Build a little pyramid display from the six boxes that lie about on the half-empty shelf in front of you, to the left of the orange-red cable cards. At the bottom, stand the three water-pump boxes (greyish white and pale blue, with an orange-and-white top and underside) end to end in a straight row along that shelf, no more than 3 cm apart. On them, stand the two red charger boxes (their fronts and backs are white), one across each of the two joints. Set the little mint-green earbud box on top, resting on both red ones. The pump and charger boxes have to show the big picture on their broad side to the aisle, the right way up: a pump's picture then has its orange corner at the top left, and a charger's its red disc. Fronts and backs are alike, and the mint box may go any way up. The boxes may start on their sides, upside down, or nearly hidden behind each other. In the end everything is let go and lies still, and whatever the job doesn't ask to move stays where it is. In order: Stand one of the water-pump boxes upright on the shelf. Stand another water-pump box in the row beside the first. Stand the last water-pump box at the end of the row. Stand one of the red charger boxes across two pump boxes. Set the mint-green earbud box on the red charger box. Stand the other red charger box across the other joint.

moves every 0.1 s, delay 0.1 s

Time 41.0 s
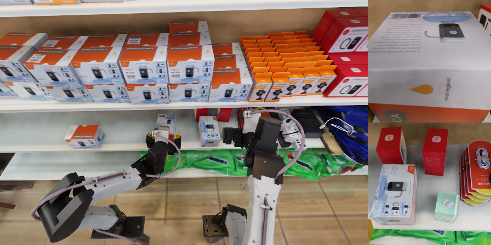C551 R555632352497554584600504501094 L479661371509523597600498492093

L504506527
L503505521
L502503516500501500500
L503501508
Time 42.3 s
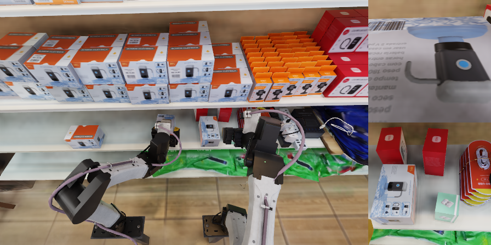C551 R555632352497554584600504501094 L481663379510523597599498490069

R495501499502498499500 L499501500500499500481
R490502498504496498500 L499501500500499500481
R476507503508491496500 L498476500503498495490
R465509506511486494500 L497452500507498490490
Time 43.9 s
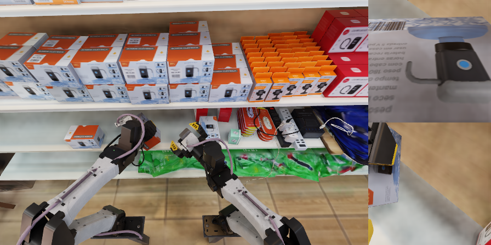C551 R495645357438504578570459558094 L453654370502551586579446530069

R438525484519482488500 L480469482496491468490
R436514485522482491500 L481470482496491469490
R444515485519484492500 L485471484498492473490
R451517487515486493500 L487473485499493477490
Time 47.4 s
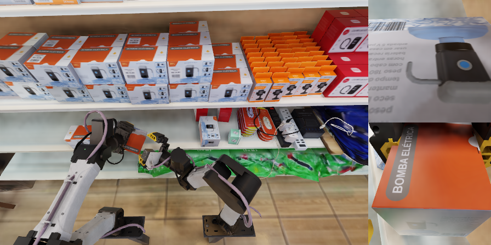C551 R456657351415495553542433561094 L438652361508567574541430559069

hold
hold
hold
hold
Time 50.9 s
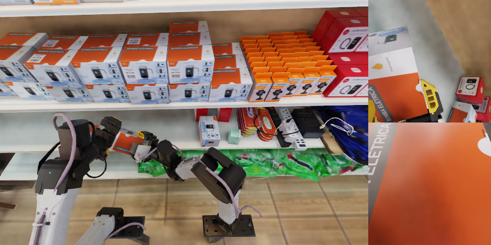C551 R443661358413505549535437569069 L434626345505556583550427546094

R476477520483489500490 L480487507503509528500
R477483525481489498490 L481484505504507526500
R477488526480490497490 L483485504504506522500
R478491524480490497490 L487498503500503516500
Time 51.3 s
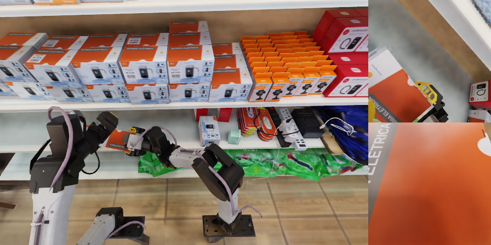C551 R435661361409523535520452585069 L428618347499550587568437537094

R478490522480490497490 L490509502497502510500
R480488522481490498490 L494513501495501506500
R483487521483491499490 L496514501495500504500
R486486519486493501490 L497514501495500503500
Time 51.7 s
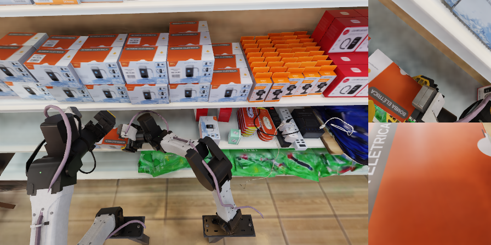C551 R428666366410541517507475597069 L426616348495547588574443534094

R488486517488494501490 L498514501495500502500
R490486515489495501490 L498513501495500502500
R492486515490495501490 L498513501496500502500
R496497514490497500490 L498513501496500502500
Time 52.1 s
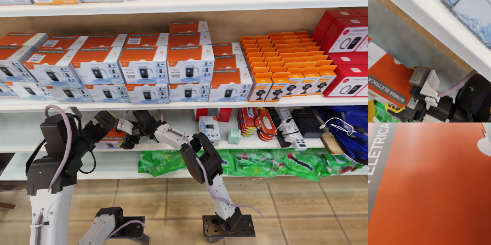C551 R424668368413548505500491600069 L426616348495547588575443534094

R500509514491499499490 L498513501496500501500
R502507512494500500490 L498511501496500501500
R502499511497500502490 L499508501
R501488510499500504490 L499505500
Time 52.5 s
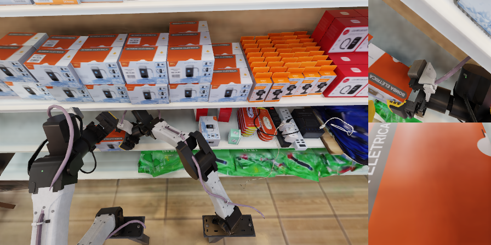C551 R423674369415553498499501600069 L426618348495549587576445535094

R501483510500500504490 L499502500
R501483510500500504490
R501484511501500505490
R501488509500500504490
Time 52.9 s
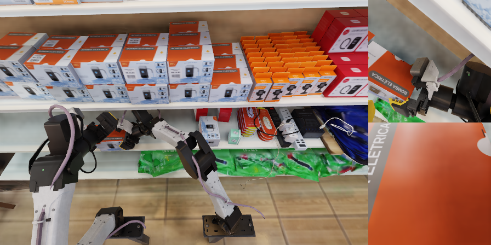C551 R423673370415552498499501600069 L426619348495550586576446536094

R501494505
R500497502
R499501499
R499502499
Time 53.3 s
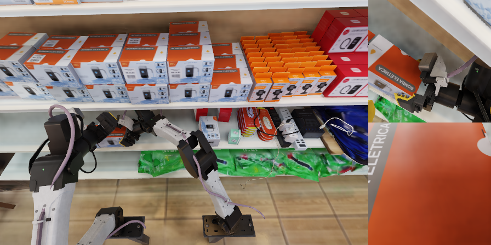C551 R424670372413550499499501600069 L426619348495550586576446536094

R500502499
hold
hold
hold
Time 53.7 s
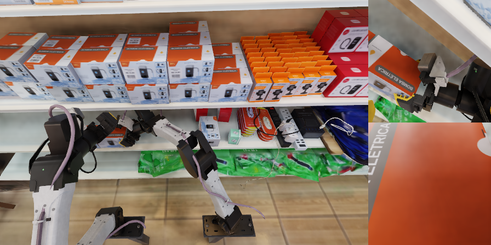C551 R424670372413550498499502600069 L426619348495551586576446536094

R500503502501501500490
R501506504
R501511504
R502517504500502499490
R503520503
R504523501498502497490
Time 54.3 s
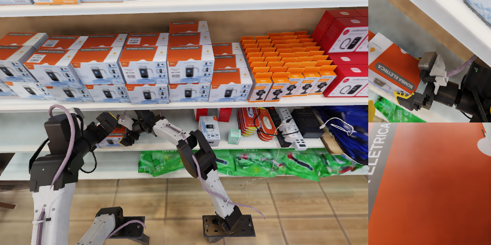C551 R422670373412547500499499600069 L426619348495551586576446536094

R505523500497502497490
R506521500497502497490
R506519500498502497490
R505517500498501497490
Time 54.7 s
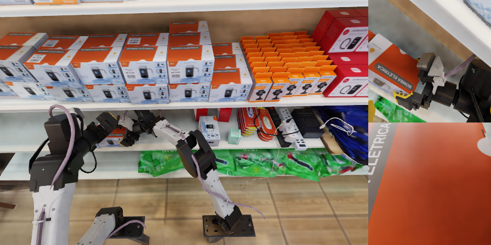C551 R422671373412548499499499600069 L426619348495551586576446536094

R505516500498501497490
R505516500498501497490
R505515500498501497526
R503510501499501498526
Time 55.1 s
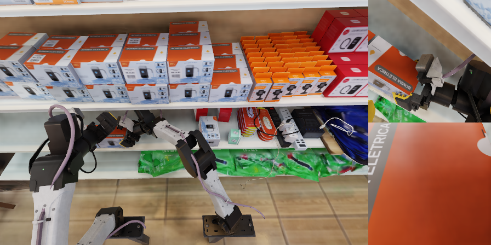C551 R423673373413549499499501600073 L426619348495551586576446536094

R502506501500501499518
R503507500
R510503497
R517495496500500499500
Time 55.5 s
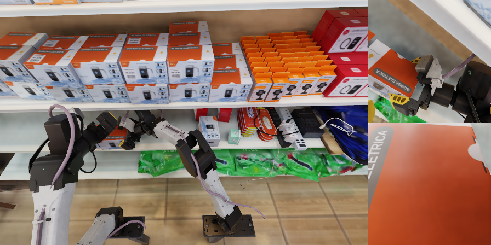C551 R424675373413549499500501600093 L426619348495551586576446536094

R525488497
R530475498504499502500
R535467500505499502500
R538468500505501502500
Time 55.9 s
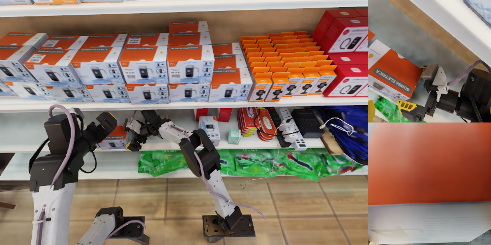C551 R432677373414551499502505600093 L426619348495551586576446536094

R549474497505507500500
R558480493505513499500
R566482489507519499500
R571484488507523498500
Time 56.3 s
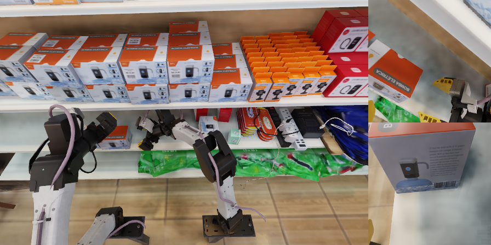C551 R449673371415552508510502599094 L426619348495551586576446536094

R574485487505525498500 L501501498501498501500
R574486489505526498500 L502504496502495503500
R573482490506527498500 L517515503500496506500
R573479490506527498500 L530529512497498508500
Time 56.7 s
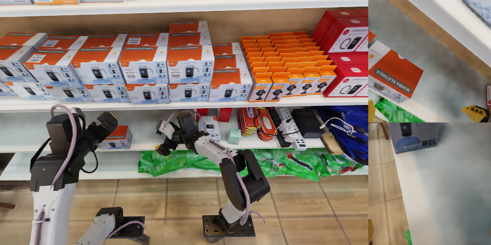C551 R477668364422552534537495593094 L428619348494549587578448535094

R572473491506528498500 L545535515497500510500
R573472491505528498500 L552536515499500512500
R572470491505528498500 L558537514500500513500
R572469491506528498500 L558536511501499514500
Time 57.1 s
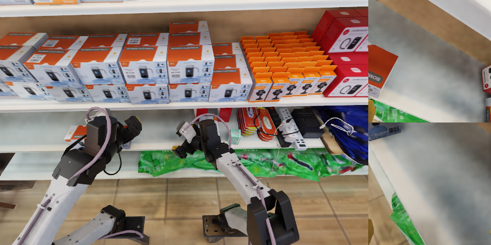C551 R498660361433550555559490580094 L447627352499549587585455527094

R570458492508528498500 L560526510503499512500
R569449492510528499500 L562518509506499510500
R569446493510529498500 L563517506507500510500
R568441494511530498500 L565518505507500510500
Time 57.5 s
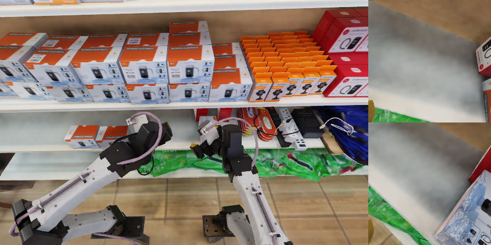C551 R522649356454548575580485559094 L472637356499549587592467520094

R568443495510530497500 L566519505506501511500
R568447495508530497500 L566520504506501511500
R570450499505530498500 L567521504507501511500
R570457501502530498500 L568521503508502510500
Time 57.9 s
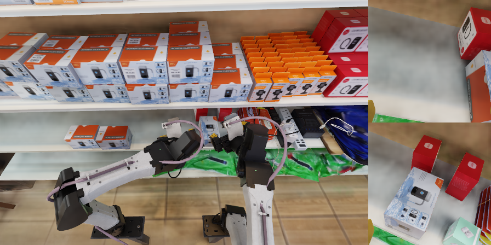C551 R545633354482542589594479528094 L497646358498546589597480513094

R569457501502529499500 L567522502508502510500
R568457498502528498500 L565523501507503511500
R560457496504525498500 L557520501507503510500
R550460495504521497500 L550518500506503509500
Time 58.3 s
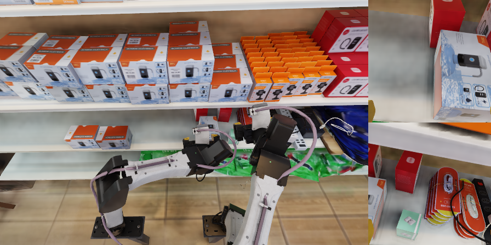C551 R568621354511541590598479498094 L521656359497542591599489508094

R534475494502515499500 L532514497505502507500
R523487494501511499500 L519512495503501506500
R512492495500507499500 L509507495503500504500
R507492496501505499500 L505502496503500503500
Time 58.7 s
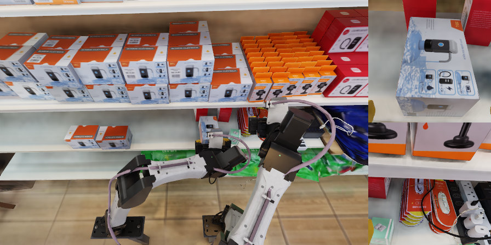C551 R578616353524540588596478484094 L531661359497539592600495505094

R505491496501504499500 L503501496502500503500
R504491497501503499500 L503501495502500502500
R504490497501503499500 L503501495
R503490497501503499500 L503502495502501503500
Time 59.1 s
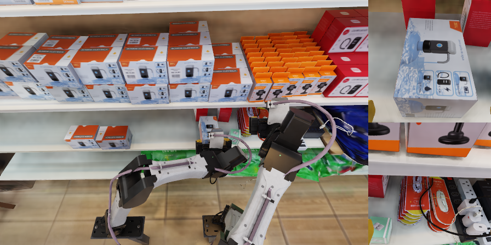C551 R579616353525541588596478483094 L531661359497539592600496505094

R503491497502503499500 L502503496
R502495498 L501503498
R501498499 L499503499
L499504499
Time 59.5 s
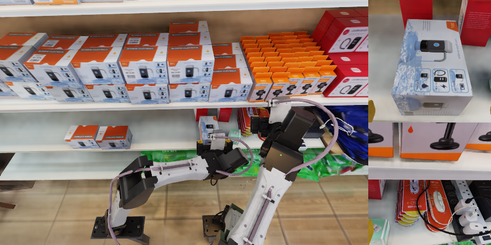C551 R580614352527540588596478480094 L532661358497537593600497505094

L499503499
L499504499
L499504500
L499504500
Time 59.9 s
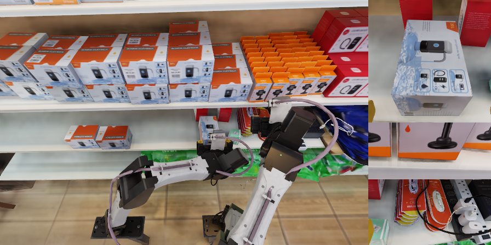C551 R580614352528540587595478480094 L532661358497537593600497505094

L499503500
L499502500
hold
hold
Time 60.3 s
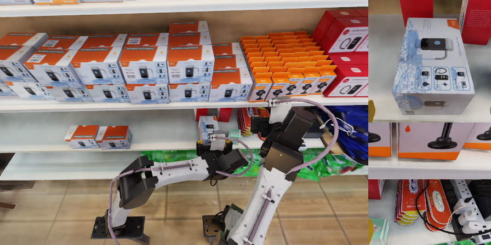C551 R580614352528540587595478480094 L532662358496537593600498505094

hold
L501502505
L501503510499500501500
L500505514
L501505515499499501500
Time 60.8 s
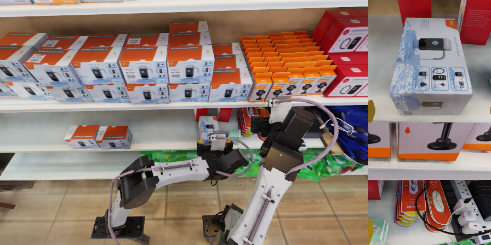C551 R580614352528540587595478480094 L533662358497537593600499504094

L500500514
L501496510
L503492507500500496500
L503491506500500496500
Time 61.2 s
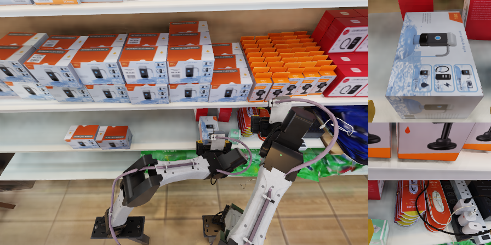C551 R580614352528540587595478480094 L532665360495537593600502505094

L503491506500500496500
L502492506500500496500
L502492505500500497500
L502493503
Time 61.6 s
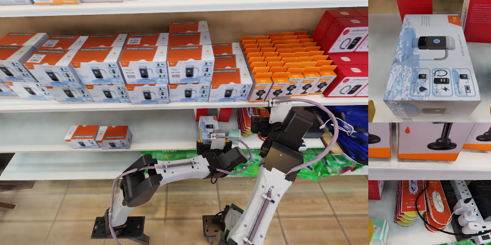C551 R580614352528540587595478480094 L532665361495537593600501505094

L501495502
L500498500
hold
hold
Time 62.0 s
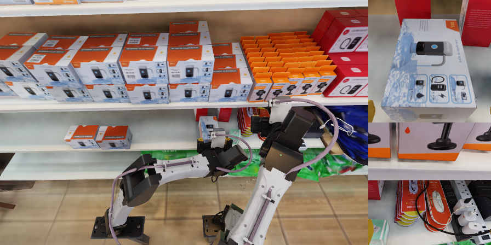C551 R580614352528540587595478480094 L533663362496537593600499505094

hold
L499502506
L499504511499501502500
L498509521
L499514527
L499519529499501503500
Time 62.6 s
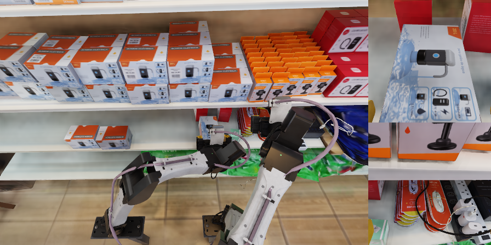C551 R580614352528540587595478480094 L532663367496537593600497505094

L499522529498501504500
L500519523498501503500
L501513518499501501500
L503507509
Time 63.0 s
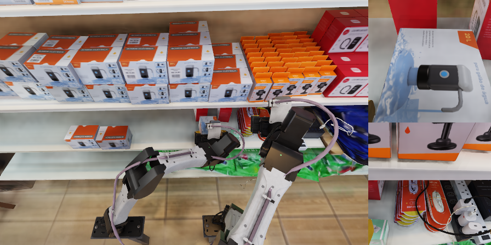C551 R580614352528540587595478480094 L531668376495537593600499506094

L503505504
L504505501
L504505501
L503505501
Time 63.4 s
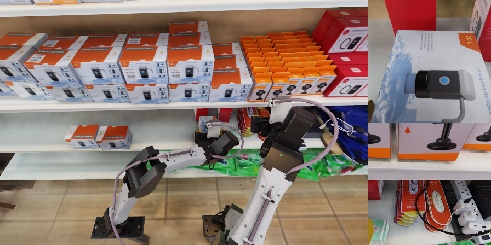C551 R580614352528540587595478480094 L531668378495538593600499506094

L503505501
L502505501500500500460
L502503501500500500460
L501502500500500500468
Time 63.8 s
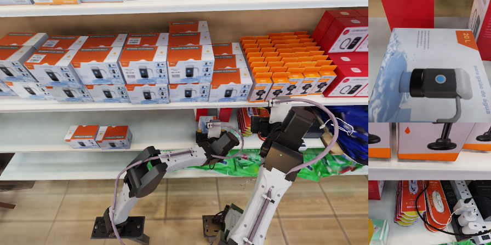C551 R580614352528540587595478480094 L531669378496538593600499505085

L500501500500500500468
L500501499500500500468
hold
R491500499501495498500 L501474500502500495490
R483501498502490497500 L502446500505501490490
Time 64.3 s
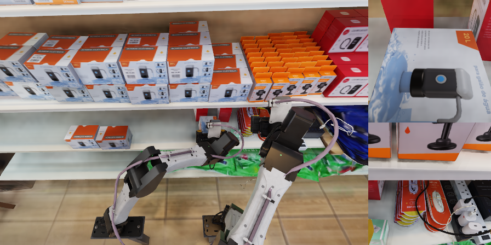C551 R580614352528540588595478480094 L532669378496538593600499505084

R471509499502481495500 L495450493500506491490
R462518499503474493500 L486457486496511492490
R455527500502469491500 L470457475491517491490
R452531500503466491500 L460456468489522490490
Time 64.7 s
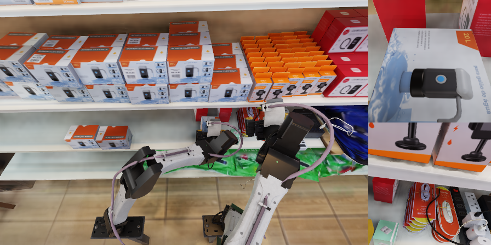C551 R572614352514533593596473495094 L531667375505544590600496497084

R451531499504465490500 L456456464489526488490
R450531498504465490500 L456458461489530487490
R451533496504465491500 L457464458490532486490
R452531494505466491500 L459470455490535486490
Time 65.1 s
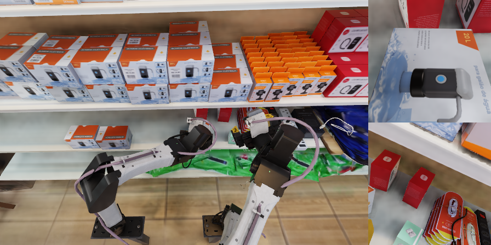C551 R559621352488527595590463522094 L514660367528556578596485476084

R450531493507465491500 L460476452492537486490
R450531492508465491500 L462479449493539486490
R452536492506465492500 L464482447495541486490
R454540494505465493500 L466483446497542484490
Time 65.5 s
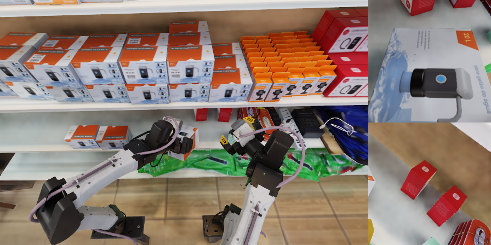C551 R545629351460523589575452546094 L496656357553561559584471454084

R455539493506466493500 L467487447501542482490
R456539490507466494500 L468490449503542480490
R455536486510467494500 L470500454503537479490
R455535485512467494500 L474506461502533476490
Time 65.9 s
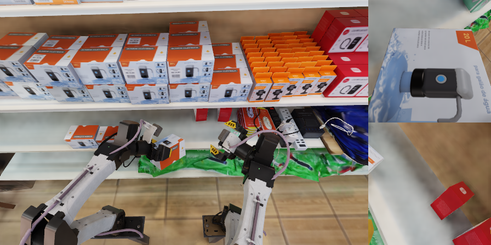C551 R532639350434522572552444565094 L478659348573558535565456438084

R454536483511467494500 L483507467502526477490
R455537482511467495500 L489505474503519478490
R455537481513468495500 L496497481504512483490
R455537479514468496500 L499494487503507487490
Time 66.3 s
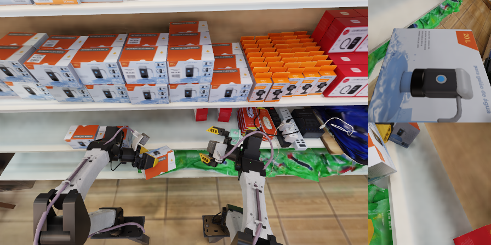C551 R518649347415521548524434571094 L468668342585551516547441434084

R455537477513469497500 L503490490503505490490
R456537477513470498500 L505488491503504490490
R460529481512473499500 L507485492503503490490
R465518485512476499500 L507485492502502490490
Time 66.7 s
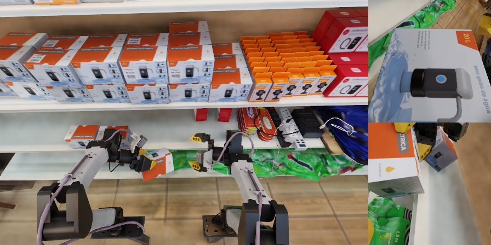C551 R502661342404521518496425566094 L466669341586549514544441432084

R475514486508483500500 L508485492501502490490
R483510486505488501500 L507485492501502490490
R490507488502493501500 L507486492501502491490
R494506490500495501500 L505488494501501493490
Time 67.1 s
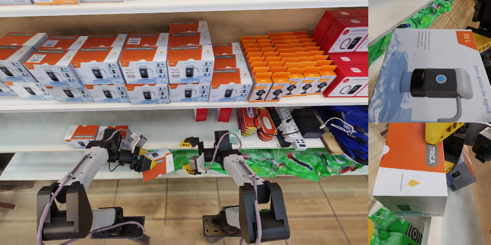C551 R496664340403522507487422561094 L467668340588546513542440432084

R496505492499496501500 L504491496501501495490
R497505492498497501500 L503494497501501497490
R497504492498497502500 L502498498
R497504492498497502500
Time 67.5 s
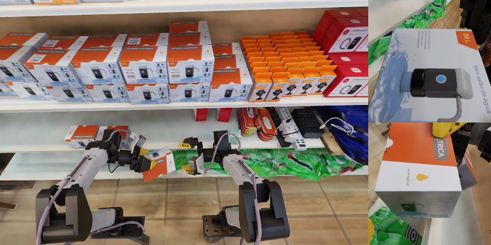C551 R495665339403522506486421559094 L468666339590542513538439431084

R498504492497498501500
R499505494497498501500
R500504496
R500503497
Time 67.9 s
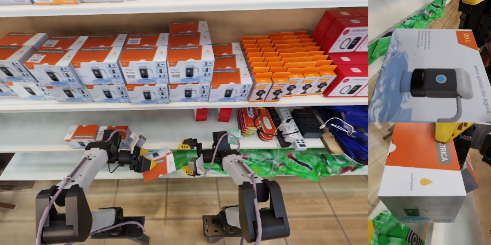C551 R495665338402520503486421560094 L468665339590541513538439431084

R500502498
hold
hold
hold
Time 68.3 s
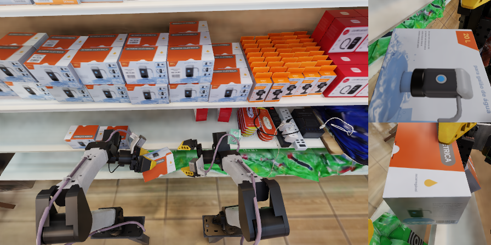C551 R495666337402520503486422560094 L468665339590541513538439431084

hold
R497502501499501498500
R495503501499501497500
R490505502500501496500
R487507503501501496500
R487506502501501496500
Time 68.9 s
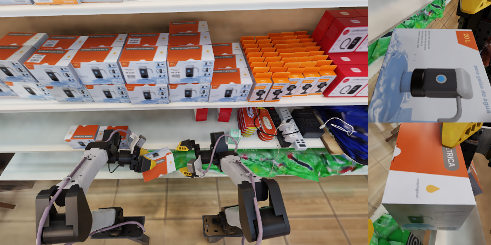C551 R492666337402521501484420558094 L468665339590541513538439431084

R490506501500501497500
R495505503499502497500
R499504504498503498500
R500503505498503498500
